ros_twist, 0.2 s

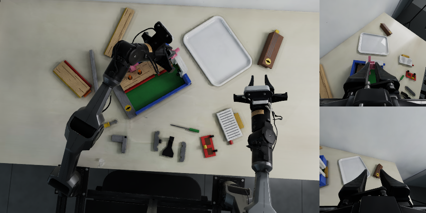R 391 -339 253, 92 -6 -39, 5 -96 27, 37. L 475 -38 227, 30 -58 -76, -77 -61 16, 16. Camera 127 -26 1315, 14 1 -99, 7 -100 0

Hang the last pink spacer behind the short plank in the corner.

right_twist: {linear: {x: -0.111, y: -0.071, z: -0.099}, angular: {x: 0.21, y: 0.81, z: -0.60}}
right_gripper: {position: 0.038}
left_twist: {linear: {x: 0.035, y: 0.081, z: -0.105}, angular: {x: 0.30, y: -0.06, z: -0.15}}
left_gripper: {position: 0.000}
